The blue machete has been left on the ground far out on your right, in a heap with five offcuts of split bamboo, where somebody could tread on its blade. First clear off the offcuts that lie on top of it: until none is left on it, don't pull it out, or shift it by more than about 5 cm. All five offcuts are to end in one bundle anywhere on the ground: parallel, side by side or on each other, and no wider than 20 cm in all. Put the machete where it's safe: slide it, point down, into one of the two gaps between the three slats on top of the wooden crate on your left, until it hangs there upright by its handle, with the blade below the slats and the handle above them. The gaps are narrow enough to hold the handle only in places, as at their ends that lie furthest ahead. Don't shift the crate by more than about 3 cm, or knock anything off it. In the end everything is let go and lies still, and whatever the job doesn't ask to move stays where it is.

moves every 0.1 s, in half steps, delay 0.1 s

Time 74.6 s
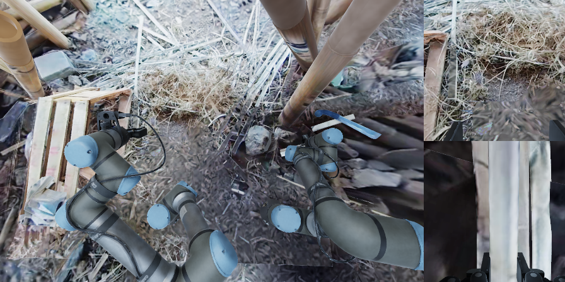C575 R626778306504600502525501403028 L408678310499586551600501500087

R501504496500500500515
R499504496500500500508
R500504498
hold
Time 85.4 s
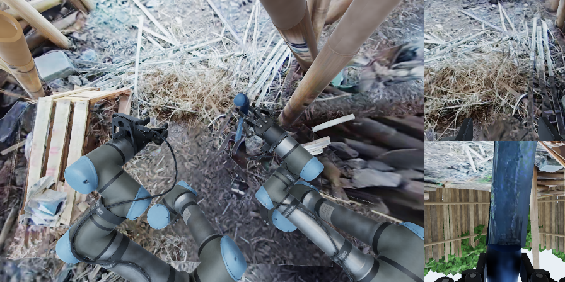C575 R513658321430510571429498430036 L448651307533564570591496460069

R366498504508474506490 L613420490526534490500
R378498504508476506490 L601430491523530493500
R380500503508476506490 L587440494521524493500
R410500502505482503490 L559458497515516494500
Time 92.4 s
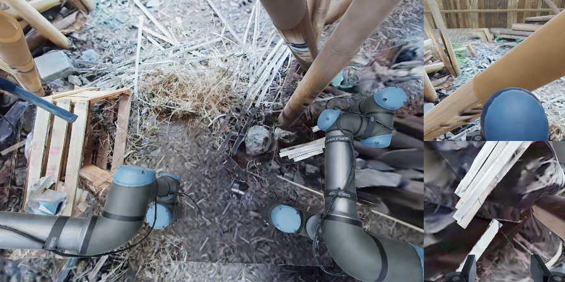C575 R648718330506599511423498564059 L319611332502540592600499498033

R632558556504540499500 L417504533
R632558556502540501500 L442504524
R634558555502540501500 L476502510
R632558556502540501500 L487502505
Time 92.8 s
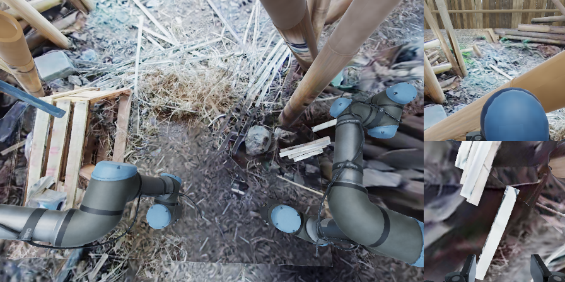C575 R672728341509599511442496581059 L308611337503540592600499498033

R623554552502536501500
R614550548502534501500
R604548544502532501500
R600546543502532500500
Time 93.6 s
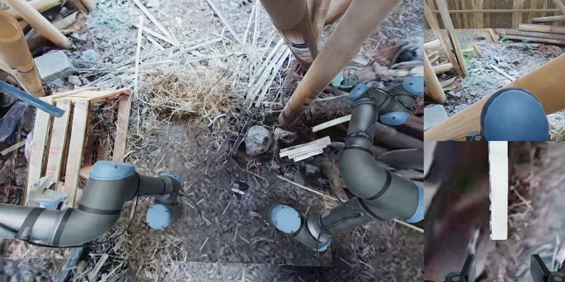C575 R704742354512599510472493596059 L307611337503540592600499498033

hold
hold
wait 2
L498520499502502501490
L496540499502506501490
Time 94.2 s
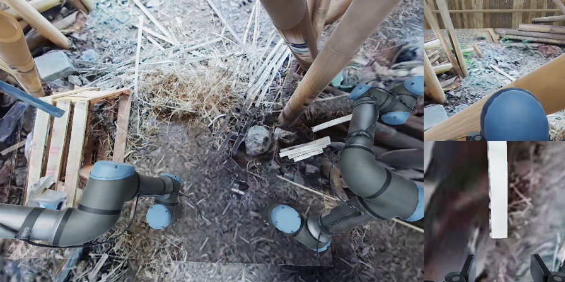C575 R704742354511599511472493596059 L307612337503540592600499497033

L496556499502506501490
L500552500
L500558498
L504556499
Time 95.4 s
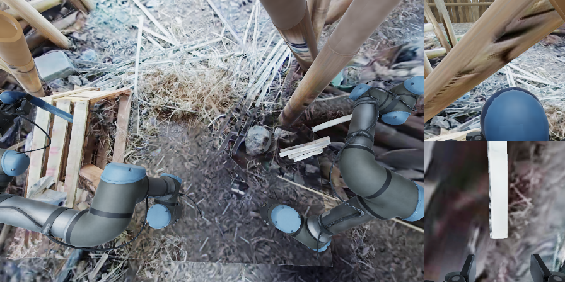C575 R704742354511599511472493596059 L306659338505539592600500495033

L503604530
L502604536
L502594536
L501584533
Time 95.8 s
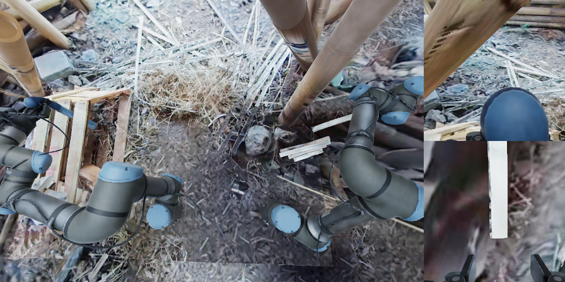C575 R704742354511599511472493596059 L307677344505539592600500495033

L501560520
L501544512
L501530504
L500530502
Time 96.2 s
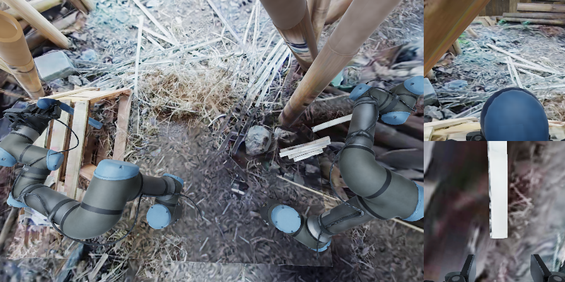C575 R704742354511599511472493596059 L307686347505539592600500495033

L500526502
L500526502
L502516501
L502508500
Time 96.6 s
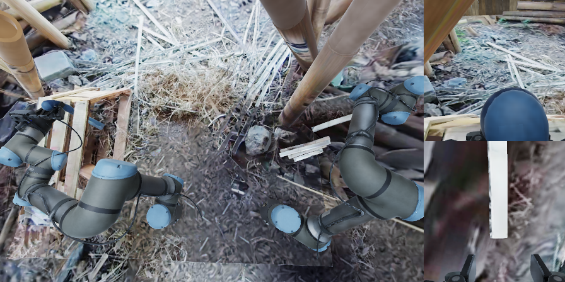C575 R704742354511599511472493596059 L307690347505539592600500495033

hold
hold
L500500500500500498540
L500500500500500498540
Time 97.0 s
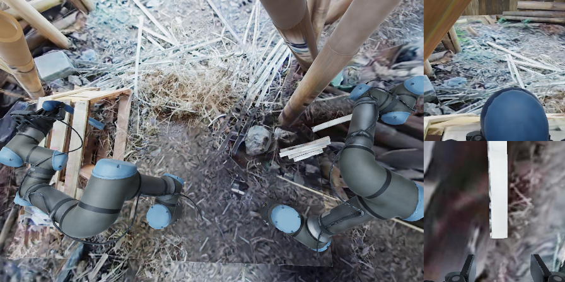C575 R704742354511599511472493596059 L307690347505539592600500495033

L500498500500500500540
L500498500500500500532
L500490482500500500519
L499486461500500500506
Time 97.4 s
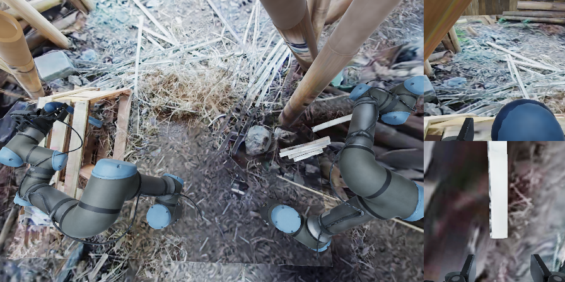C575 R704742354511599511472493596059 L307690347505539592600499495075

L496472437
L494468431
L494448413
L493436399
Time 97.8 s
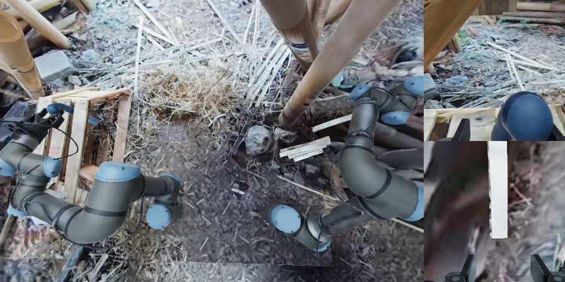C575 R704742354511599511472493596059 L306685335505539592600500495074

L494430395
L494436405
L497454433
L496466454
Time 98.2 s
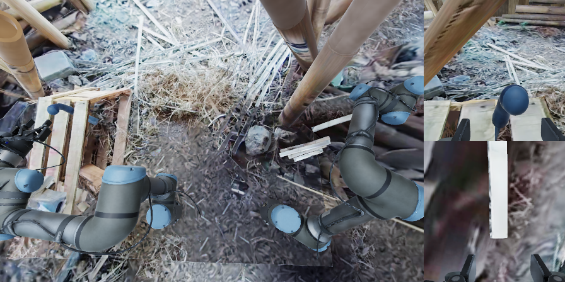C575 R704742354511599511472493596059 L305674318505539592600500495074

L497486480
L498490490
hold
hold
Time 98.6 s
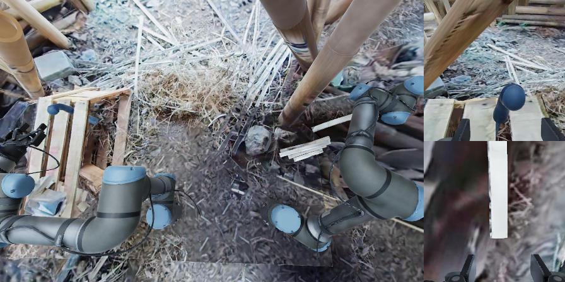C575 R704742354511599511472493596059 L305672315505539592600500495074

R502520501
R505542505500498498500
R510582508
R512606509498496499500
R512616509
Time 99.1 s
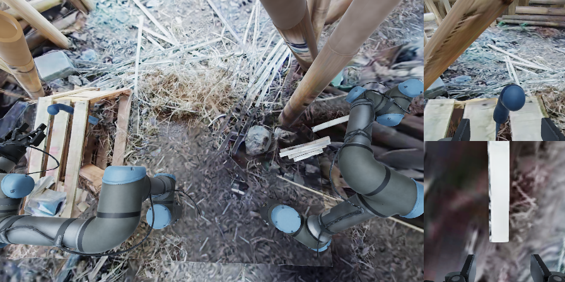C575 R705754355512599510471493595059 L305672315505539592600500495074

R514608509
R512582506
R507560504
R504538501
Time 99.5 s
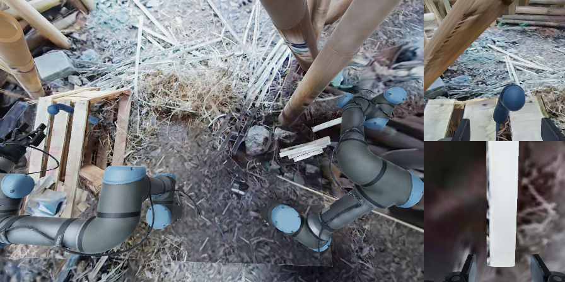C575 R708770357512599510470494595059 L305672315505539592600500495074

R502530501
R502518501500500500460
R500510500500500500460
R500502500500500500460
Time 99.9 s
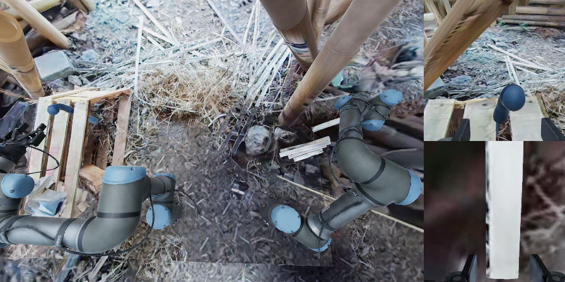C575 R708774357512599510470494595042 L305672315505539592600500495074

R500500500500500498460
R500500500500500500465
R500500500500500500465
R500500500500500500465
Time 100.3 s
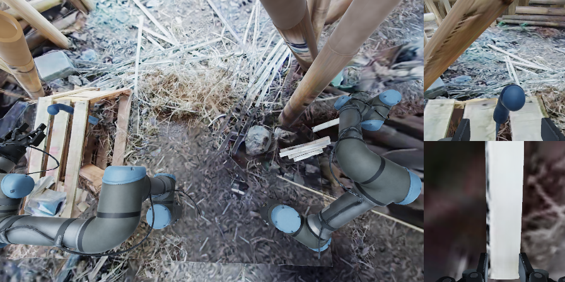C575 R708774357512599510470494595034 L305672315505539592600500495074

hold
hold
hold
hold
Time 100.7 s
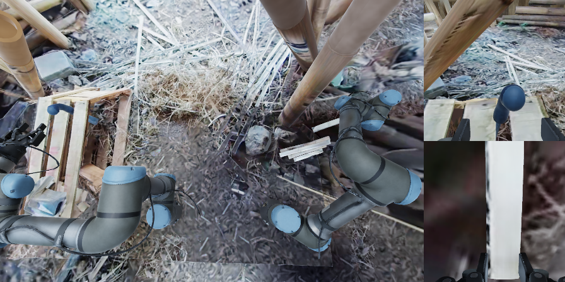C575 R708774357512599510470494595034 L305672315505539592600500495074

R498482500
R498462500
R498430500
R500412502
R500400502
R500398502
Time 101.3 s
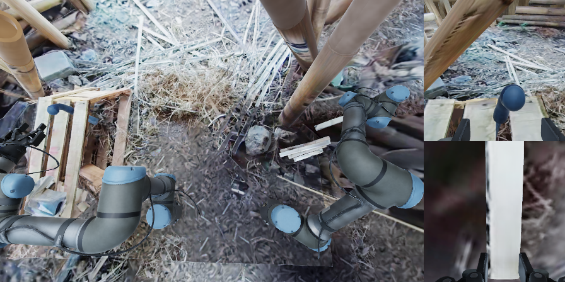C575 R708761357512599509470495595034 L305672315505539592600500495074

R500418502
R500442500
R500472500
R500484500
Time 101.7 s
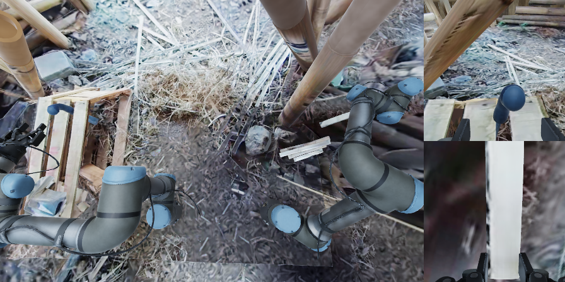C575 R708750357512599509470495595034 L305672315505539592600500495074

R502494501
R502494500
R500494500
R500498498
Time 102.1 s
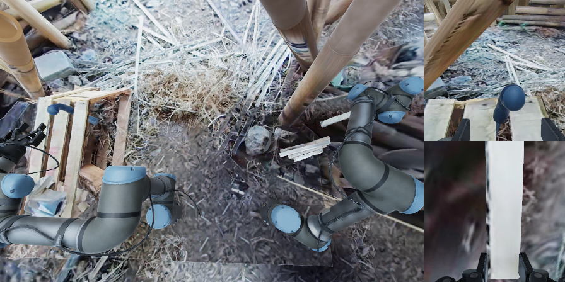C575 R708749357512599510470494595034 L305672315505539592600500495074

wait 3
R486500483
R470502466499500502490
R442504433497502503490
R423504415497502505490
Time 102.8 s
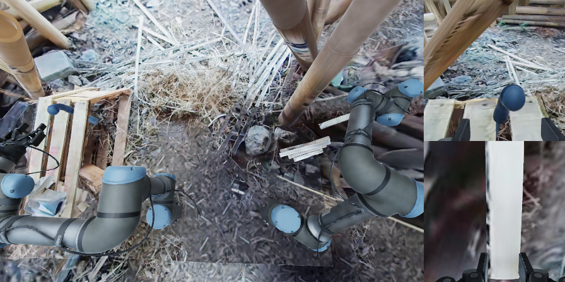C575 R703749351511599509470495595034 L305672315505539592600500495074

R408504394495502505490
R405504391495502505490
R400504388495504505490
R400506388495504505490
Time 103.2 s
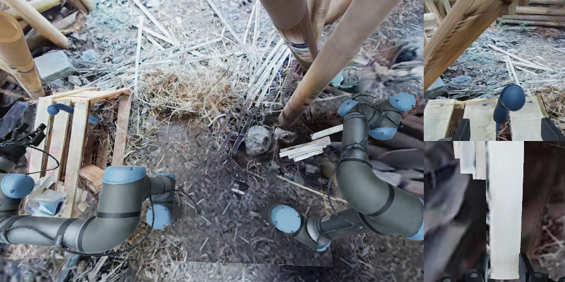C575 R686750331508600505472497596034 L305672315505539592600500495074

R400508388495504505490
R403510389495502505490
R422542411497502505490
R442572435497502503490
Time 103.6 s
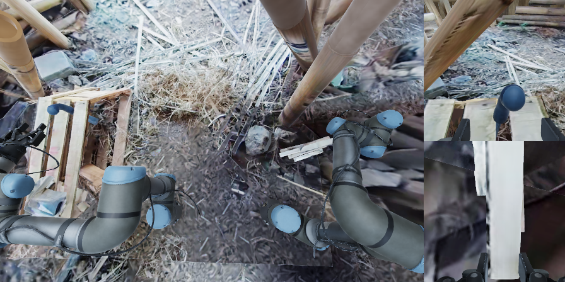C575 R669753311505600502474499597034 L305672315505539592600500495074

R473600471
R487604489
R500586502
R500564500
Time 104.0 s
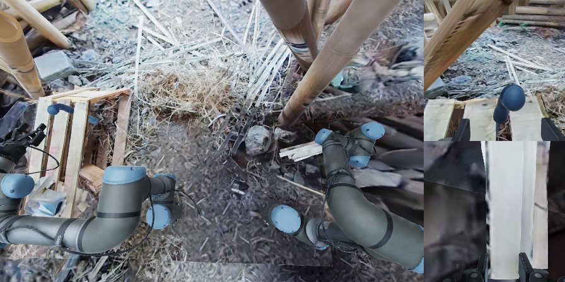C575 R665770308504600501475500597034 L305672315505539592600500495074

R500538500
R500532498
R500520500500500500515
R500512500500500500515
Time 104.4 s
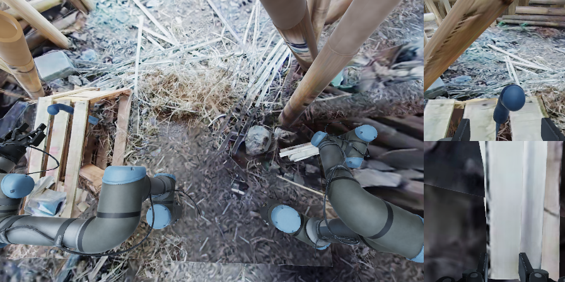C575 R665776308504600501475500597034 L305672315505539592600500495074

R500504500500500500515
R500504500498500500510
hold
hold
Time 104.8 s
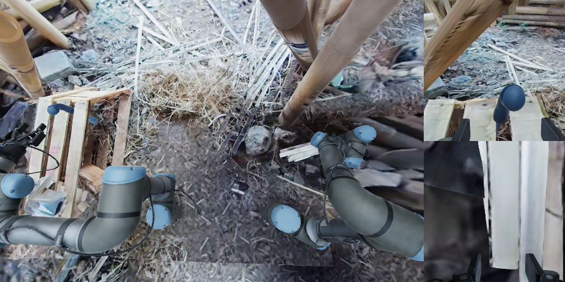C575 R665776308504600501475500597049 L305672315505539592600500495074

hold
hold
R498482500
R498464500
R498436500
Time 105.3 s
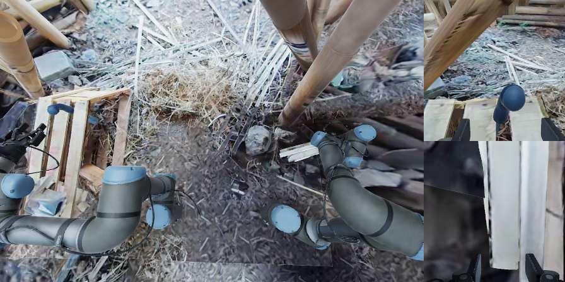C575 R665774308504600501475500597049 L305672315505539592600500495074

R500422502
R500396502
R500382502
R500370500
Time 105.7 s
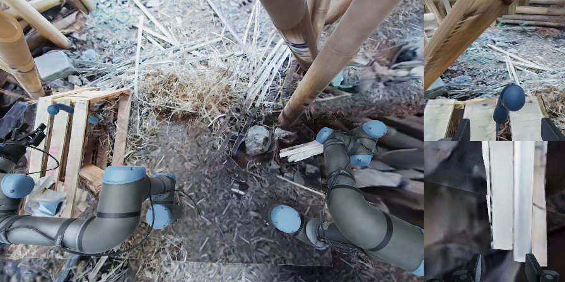C575 R665757308504600501475501597049 L305672315505539592600500495074

R502372500
R502386500
R502404500
R500436500
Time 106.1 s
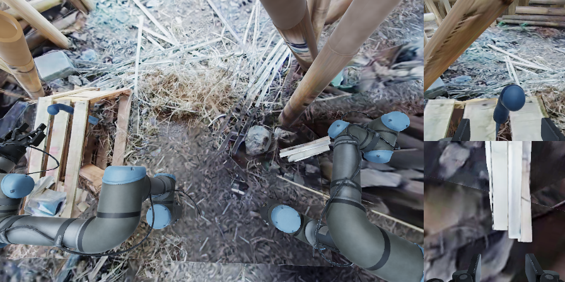C575 R665737308504600501475500597049 L305672315505539592600500495074

R500454500
R500480500
R500488500
hold
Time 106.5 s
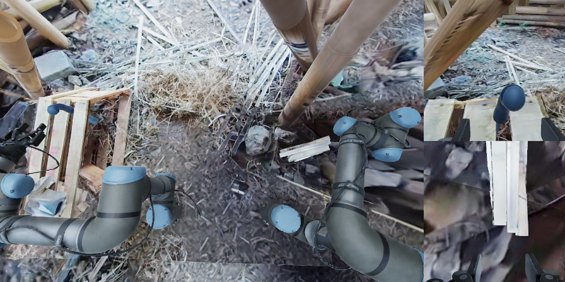C575 R665732308504600501475500597049 L305672315505539592600500495074

hold
hold
hold
hold
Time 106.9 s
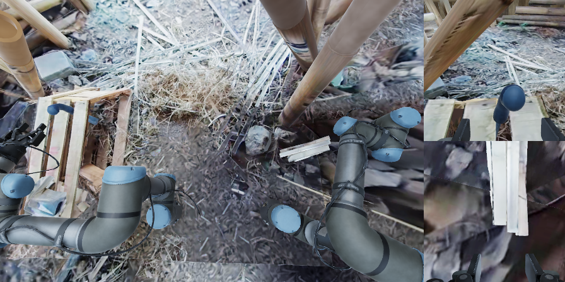C575 R665731308504600501475500597049 L305672315505539592600500495074

hold
hold
hold
hold
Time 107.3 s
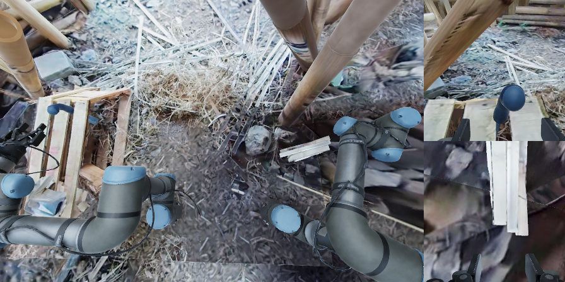C575 R665731308504600501475500597049 L305672315505539592600500495074

hold
hold
hold
hold
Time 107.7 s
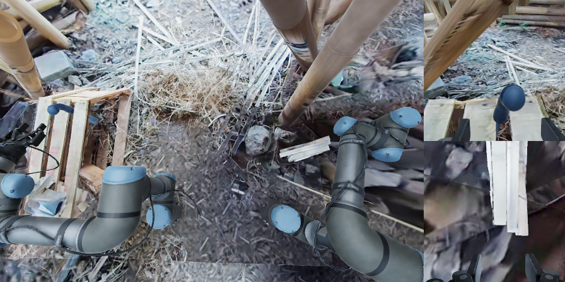C575 R665731308504600501475500597049 L305672315505539592600500495074

done
